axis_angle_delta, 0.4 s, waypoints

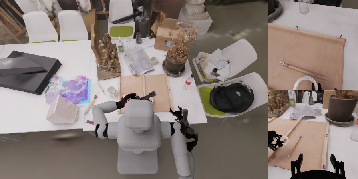R 249 -336 162, 93 23 -29, 23 -97 -3, 71. L 349 -136 68, 23 -62 -75, -94 -34 -1, 8. Camera -181 23 1357, 47 0 -88, -1 -100 -1

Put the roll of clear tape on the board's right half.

left position: 2.2 -11.2 -2.0; rotation: 0.01 0.02 -1.00 5.1; gripper: 0.1
